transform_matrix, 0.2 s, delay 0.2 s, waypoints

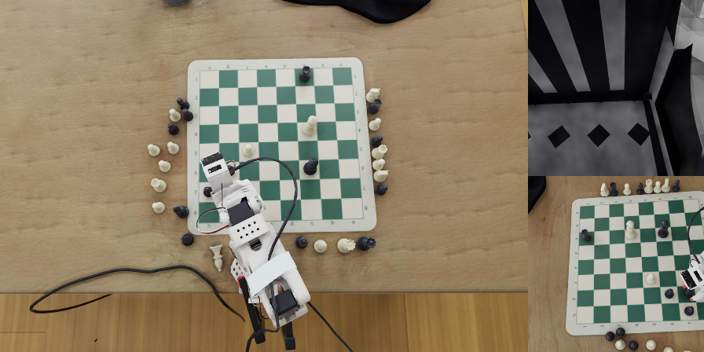R 121 56 41, 39 16 -90, -34 94 2, 23. Camera 1 0 715, 20 -2 -98, -7 -100 1
matrix: -0.854 -0.340 0.394 0.121 -0.301 0.940 0.160 0.056 -0.425 0.018 -0.905 0.041; gripper: 0.023

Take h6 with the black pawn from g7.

matrix: -0.858 -0.340 0.386 0.121 -0.302 0.940 0.157 0.055 -0.416 0.018 -0.909 0.037; gripper: 0.024
